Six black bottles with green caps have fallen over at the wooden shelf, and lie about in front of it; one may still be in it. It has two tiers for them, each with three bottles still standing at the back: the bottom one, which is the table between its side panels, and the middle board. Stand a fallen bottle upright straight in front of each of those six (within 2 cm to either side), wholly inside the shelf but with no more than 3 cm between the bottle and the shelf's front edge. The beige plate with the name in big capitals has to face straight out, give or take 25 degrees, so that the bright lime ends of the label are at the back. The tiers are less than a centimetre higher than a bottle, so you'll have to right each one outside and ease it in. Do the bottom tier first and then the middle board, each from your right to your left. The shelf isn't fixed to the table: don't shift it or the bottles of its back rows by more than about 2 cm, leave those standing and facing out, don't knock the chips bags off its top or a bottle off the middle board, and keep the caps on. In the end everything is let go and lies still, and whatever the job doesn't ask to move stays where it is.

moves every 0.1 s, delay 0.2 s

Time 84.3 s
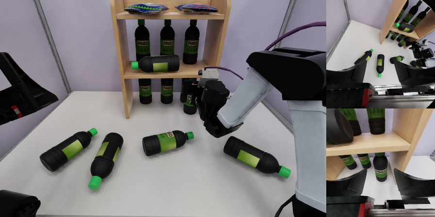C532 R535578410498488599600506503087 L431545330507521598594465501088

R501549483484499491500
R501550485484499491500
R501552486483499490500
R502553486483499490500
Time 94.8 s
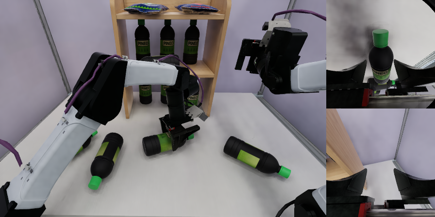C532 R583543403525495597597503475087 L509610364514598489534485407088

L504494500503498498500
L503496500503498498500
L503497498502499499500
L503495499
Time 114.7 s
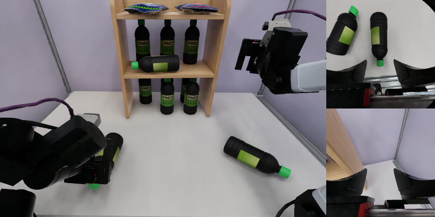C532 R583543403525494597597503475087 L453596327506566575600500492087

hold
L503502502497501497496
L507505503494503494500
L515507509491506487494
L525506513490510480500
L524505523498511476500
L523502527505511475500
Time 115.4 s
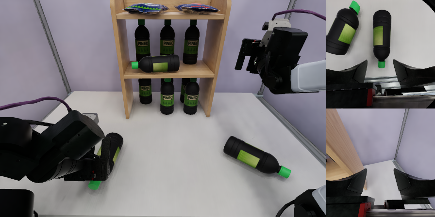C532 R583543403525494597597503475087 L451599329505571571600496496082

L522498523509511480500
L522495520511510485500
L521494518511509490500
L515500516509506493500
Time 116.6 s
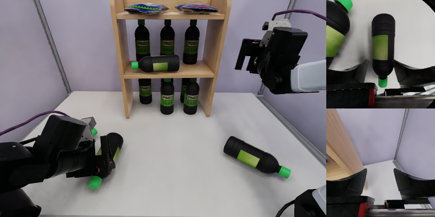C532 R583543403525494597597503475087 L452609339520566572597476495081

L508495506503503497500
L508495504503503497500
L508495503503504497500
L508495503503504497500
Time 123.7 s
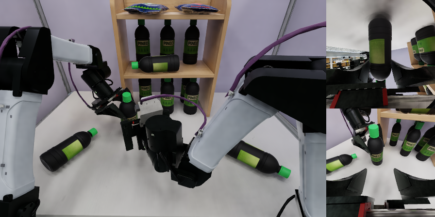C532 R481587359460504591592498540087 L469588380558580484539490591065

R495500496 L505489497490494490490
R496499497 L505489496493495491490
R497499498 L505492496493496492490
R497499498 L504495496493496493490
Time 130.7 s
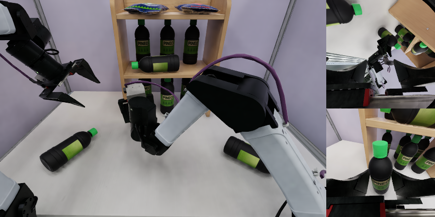C532 R476587392483496598598488516065 L442561367546583531532452581087

R509428499511506517490
R507428499511505518490
R505428499512504518490
R505428499512504519490
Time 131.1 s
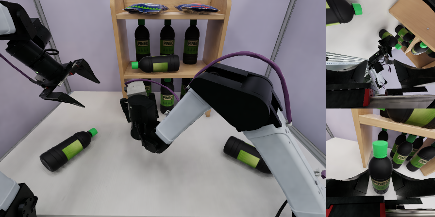C532 R479587392488498599598484512065 L442561367546583531532452582087

R504428499512503519490
R504428499512503519490
R503430499511503518490
R502434501511502517490
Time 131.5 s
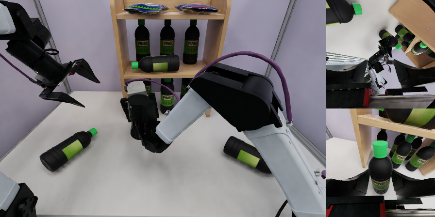C532 R480586392490498599598484510065 L442561367546583531532452582087

R501446504509502515490
R500463505507501511490
R501481507504501506490
R500493505502500503490
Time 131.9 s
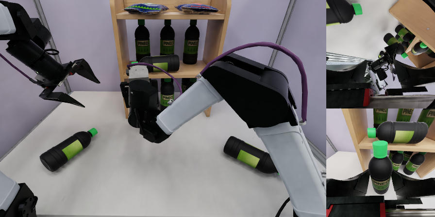C532 R481570393495489599600495505065 L442561367546583531532452582087

R499496503502499502490
R497498501502498502490
R496499500502497502490
R496499500502497502490
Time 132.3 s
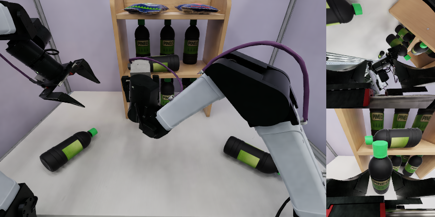C532 R482567395497488599600498502065 L442561367546583531532452582087

R495499500502497502490
R495499500502497502490
R496499500501497502490
R496501500501497501490
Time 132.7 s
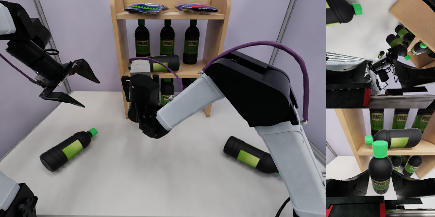C532 R482567395498487599600498502065 L442561367546583531532452582087

R496502500
R497503500
R499504500
R500505500
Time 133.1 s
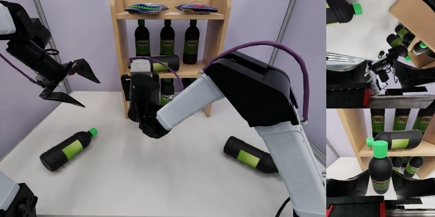C532 R481566395496486599600499504065 L442561367546583531532452582087

R500505500
R501505500
R501505500
R501505500 L499500500502502502500
R501505500 L499501501504504504500
R501505500 L498502501507509509494
R500505500 L498502501511514514494
R500507500500500500490 L498502502514518518492
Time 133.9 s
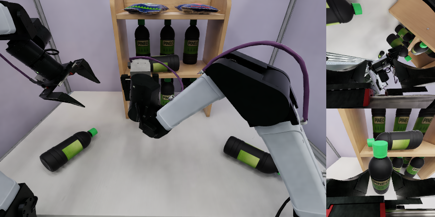C532 R481566395495486599600500505065 L442561367546583531532452581086

R499509500500500501490 L499502502516521520500
R498521502501500503490 L499501503518522521494
R497533504502499503490 L497499504519522522500
R496545507 L497497505519522522494
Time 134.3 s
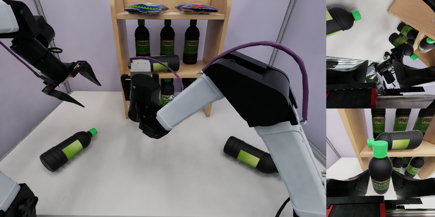C532 R481566395495485599600501505065 L443562367542585531549450572078

R496551509 L497495505520523522500
R497534506 L496493505517517518500
R497528508500499500490 L496493506517517517500
R496521511499499500490 L495492506517518518500
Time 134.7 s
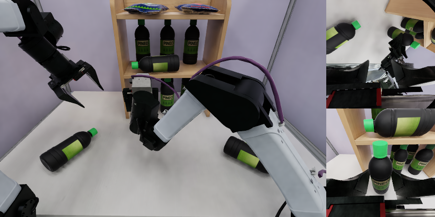C532 R480581397495486599600500505065 L444563367535587533569452554072

R495511510 L496492506515515515500
R496513518499499499490 L497491507516517516494
R496518524497499496490 L497491509517518517494
R496518530496499495490 L498490510519521519492
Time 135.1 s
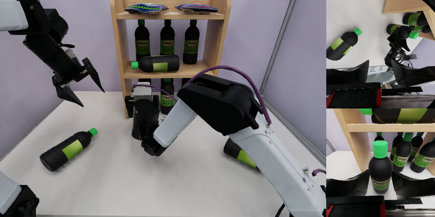C532 R480587399495486599600500506065 L444563368531588536581456539071

R496518534495500495490 L499489511520523520500
R496516535495500495490 L498488513521524521494
R495515536495499495490 L497487514521524521500
R495514537495499495490 L497486516521524521494
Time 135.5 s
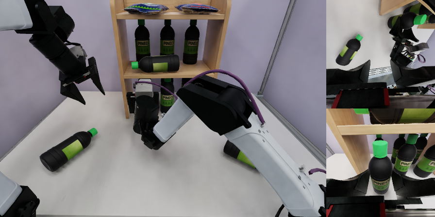C532 R480587408495485599600502505065 L445563369528588539591463519063

R495513539496499495490 L498485516521523521500
R496510534496500496490 L499483517521523520494
R497508527497501497490 L499483518521523520500
R497508517497501497490 L499481519522523520494
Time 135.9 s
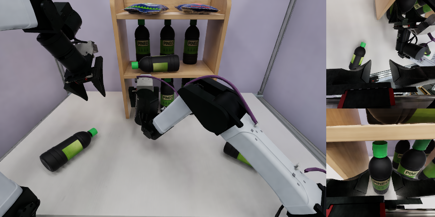C532 R480587420495485599600502505065 L447563371524587544597476494057

R496507510497501497490 L499480520522523520500
R496513505496500496490 L501479521522524520494
R497519502495500495490 L501478521522524520500
R498525501494500493490 L502477522522523520494
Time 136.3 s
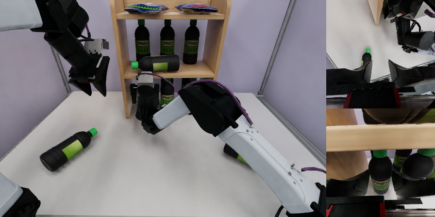C532 R480587425496485599600502504065 L448562374522584549595492470050

R499531501492500492490 L503476522523523519500
R498536500491500491523 L504475523523523519500
R498542498490500490523 L505474523523523519500
R498542499490500490522 L505473523523522519500
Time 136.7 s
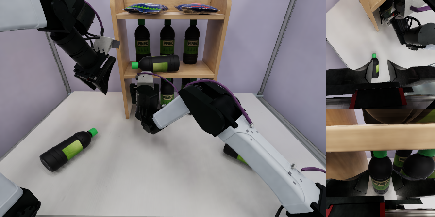C532 R480587425496485599600502504065 L450560377522581554586510450044

R499543498489501489500 L506472523524522519500
R500540492490502490500 L507471523524521518500
R501537486491502491500 L508470523524521518500
R503531473493503493500 L508471521523519517500
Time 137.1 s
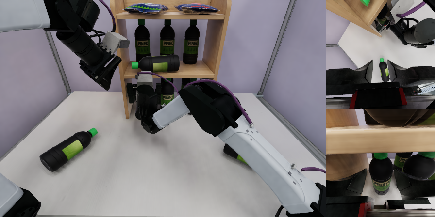C532 R479586425495484599600502505087 L452557382524576560570530435044

R506526461494504494500 L508472519522517515500
R506515452496504496500 L507474517521515514500
R500500448497503497500 L508474516521515513500
R499493452498502497500 L508475515520514513500
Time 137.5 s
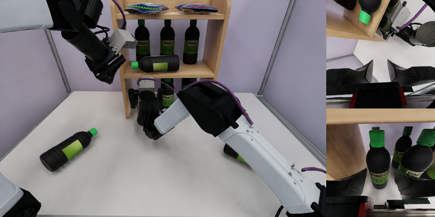C532 R481592420496486599600501505087 L456553386527570566552547429044

R501498458497502495500 L507476513519512512500
R504509470495503493500 L506478511516509509500
R506519478493504490500 L507478511517509510500
R506523483492504489500 L508477511517510510500
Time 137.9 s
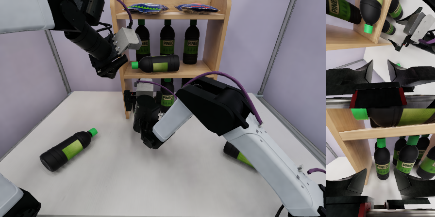C532 R479585407494481598599507507087 L458549390529565570537560429044

R505524484492503488500 L509477511518510510500
R503521486492503489500 L507479508515508508500
R502519488493503489500 L506481507514506507500
R503520491493503489500 L506481506514506507500
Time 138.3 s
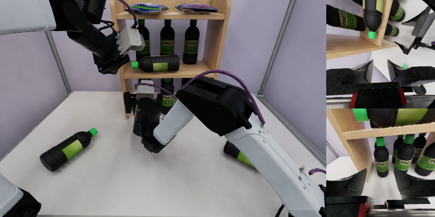C532 R480585404495481598599508507087 L460546392532561573526568432044

R503521492492503488500 L508481506514506507500
R503522492492503488500 L507482505514506506500
R503522492492503488500 L506483505513505506500
R502522493492502488500 L506484504513505505500
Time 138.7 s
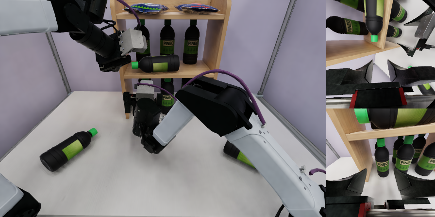C532 R480585403495480598599508507087 L462545394534558575518574435044

R501520496493501490500 L504484503511503504500
R501516499494501492500 L504485502510502502500
R501512501496501494500 L502485501509501501500
R501508501497501496500 L501486500508500501500
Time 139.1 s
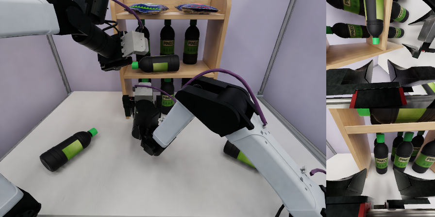C532 R480587401496484599600503505087 L463544395535556576512577438044

R500504501 L501487500507500501500
L500487499507500501500
L500488499507500500500
R499498500 L499490500505499500500
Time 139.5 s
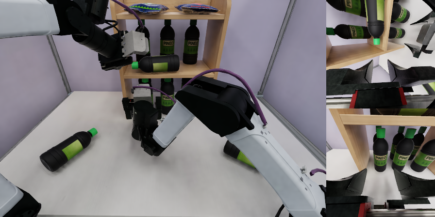C532 R480590401496488599600498504087 L464543395535554576511579439044

R500497501 L499494501503499500500
R500497501 L500498502
R499498500 L500501502
R500498500 L500502501
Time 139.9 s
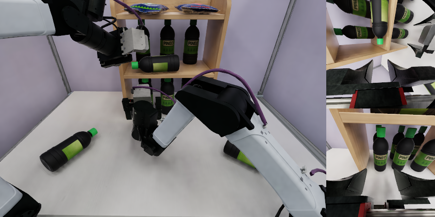C532 R480591401496489599600497504087 L464540395535550579511582444044

R500498500 L500502501
R500498500 L501502501
R500498500 L500502501
R500498500 L500502501
L501502501
L500502501
L500502501
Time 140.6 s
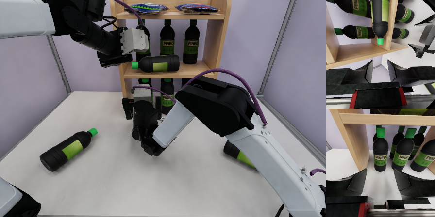C532 R480590401496488599600498504087 L464540395535549580511582444044

hold
hold
hold
hold
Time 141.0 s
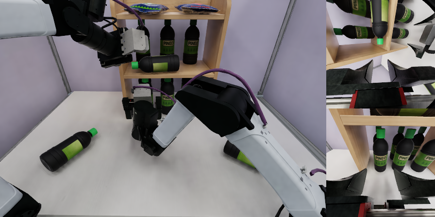C532 R480590401496488599600498504087 L464540395535550579511582444044

hold
hold
hold
hold
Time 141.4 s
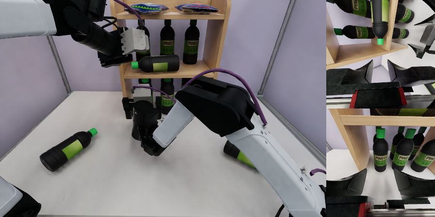C532 R480590401496488599600498504087 L464540395535550579511582444044

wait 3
R507494499500501500500
R515488498500503500500
R526480497500503499500
R534472496500504499500
R538469497500504498500
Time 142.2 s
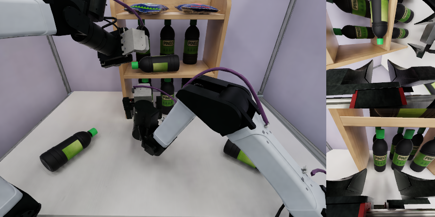C532 R482589400496488599600498504087 L464540395535550579510582444044

R542469500500504498500
R543474500499504497500
R541480499498504495500
R539482498497503494500 L502502504
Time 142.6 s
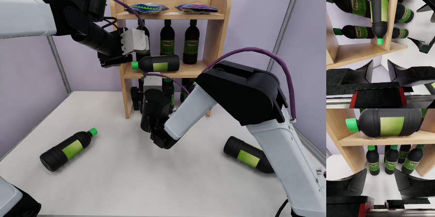C532 R492577398500486599600501500087 L464540395535550579510582444044

R538483498497502494500 L504504509501500500500
R538484498496502493500 L505505514
R537484499496501493500 L508508521502499499500
R536485498496501493500 L510506527504499498500
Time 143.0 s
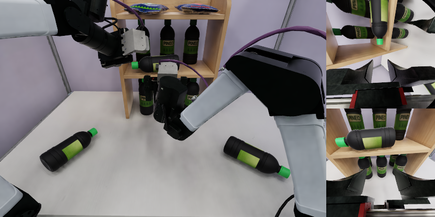C532 R504566397505485599600502496087 L464541396535551579510581443044

R535487498495500493500 L513505531506499498500
R535488498495500492500 L512504530505499498500
R534489498495500492500 L511503528505499498500
R533490498495500493500 L510502526505499498500
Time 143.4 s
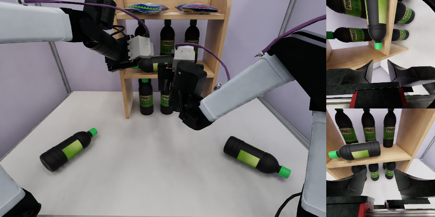C532 R516556395508485598600502492087 L467547402534552578510581442044

R532491499494500493500 L508501522504499498500
R532491499494500493500 L507501520504499499500
R532491499493500493500 L507501518503499499500
R521502500493499493500 L505499514504499499500
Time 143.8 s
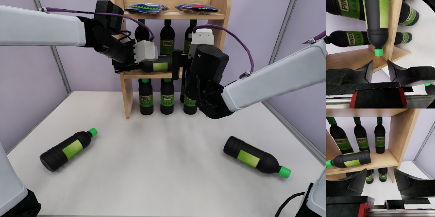C532 R528545394511484598599501489087 L470551409534552578510581442044

R520504501493498493500 L504499512503500499500
R521504502493498494500 L504499512503500499500
R527499502492499494500 L504500513503499499500
R521500501494499495500 L505500512503499499500
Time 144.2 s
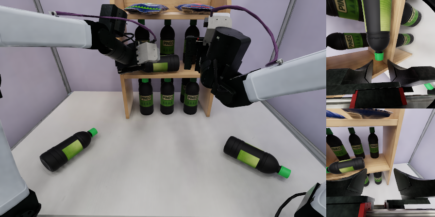C532 R537537393513483598599500487087 L471552412534552578510581442044

R520496500494499496500 L504501510
R520495502494498496500 L502501510
R526491503494499496500 L502500511502499499500
R520490503496499498500 L501498509
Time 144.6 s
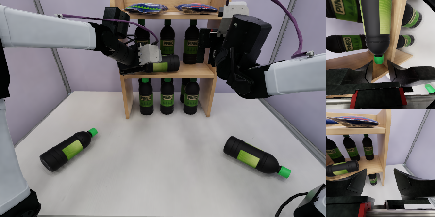C532 R545532391515485598599498485087 L473554414535552578509581442044

R519484502497499499500 L502498508
R518484502497498499500 L502499505
R524483503496499498500 L502499505
R520486503497499499500 L501499505
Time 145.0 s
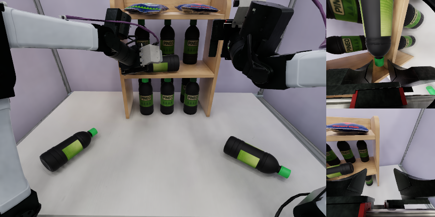C532 R554526390517485597598497483087 L473554416535552578510581442044

R515487503498499499500 L501499505
R510492505497499499500 L501499504
R510495506497500499500 L502500504
R510493506 L501499504
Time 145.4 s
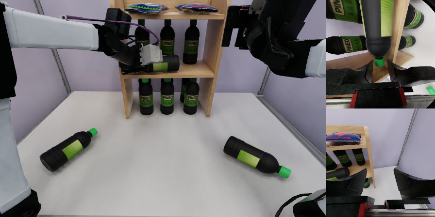C532 R562518389519484597598498480087 L473554416535551578510581442044

R508494505 L500500503
R506494505498499500500
R505496505
R504497505499499500500
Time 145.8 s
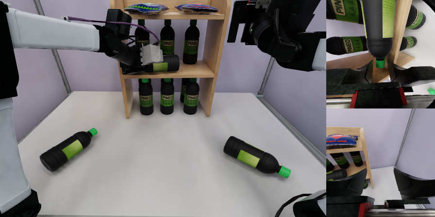C532 R566516389521485597598497478087 L474554417535550579510582443044

R505497505
R505496505499500500500
R503497505
R501498505
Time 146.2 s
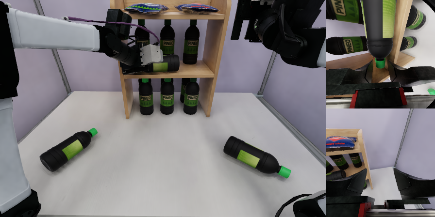C532 R568514389522485596597497478087 L474554417535550579510582444044

R500501506
R500502506
R500501506
R499501506
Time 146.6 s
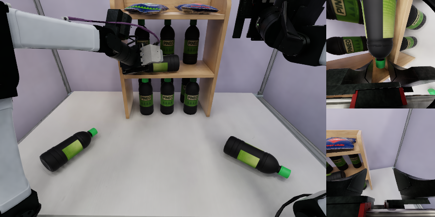C532 R569513388522484596597497477087 L474554417535550579510582444044

R499501506
R498504506
R498507506
R498507504
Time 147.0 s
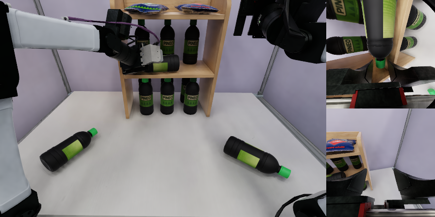C532 R569511389522484596597498477087 L474554417535550579510582444044

R499504502
hold
hold
R506493498502502500500 L500500499500500500460
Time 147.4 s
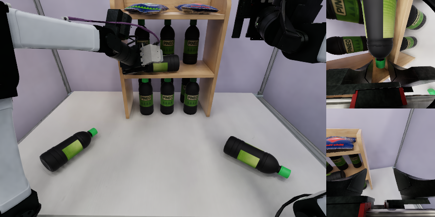C532 R569513390521486597598497478087 L474554417535550579510582444044

R513486497503503501500 L500500499500500500460
R513486497503503501500 L500500499500500500469
R509487497502502501500 L500500499500500500472
R503492497 L500500499500500500472
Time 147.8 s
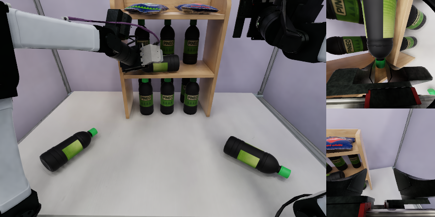C532 R570513390523485596597497477087 L474554417535550579510582444029

R500495497 L500500499500500500472
R500496498
R500496498
R500495498 L500500499500498500490
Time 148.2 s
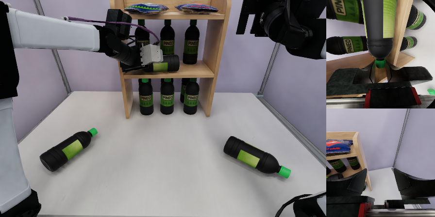C532 R572511390524485596597498476087 L474554417535550579510582444029

R501496498 L500500498499496500490
R500497498 L500500495499490500490
R500497498 L499500493499485500490
R501498498 L503499489498481500490
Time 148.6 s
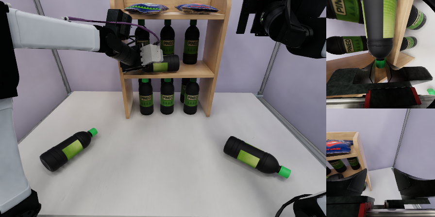C532 R572511390524485596597498476087 L474554417534550580511582444029

R500498498 L507499487498480500490
L510499485498479500490
L513499486499480500490
L515499487499480500490
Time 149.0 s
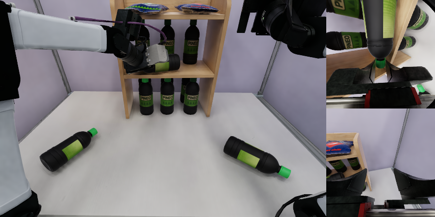C532 R572510389524484596597498476087 L475554414520551584520582446029

L515499487499481501490
L515499486499481501490
L514500484499481501490
L514501483499481501490
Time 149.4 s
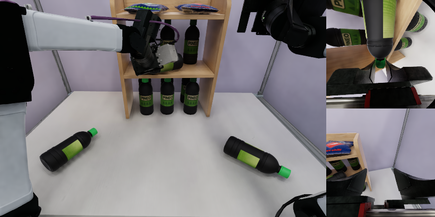C532 R572510389524484596597498476087 L481554410505551586529582450029

L514501483499481501490
L513501484499483502490
L512501485499485502490
L509501487499488502490
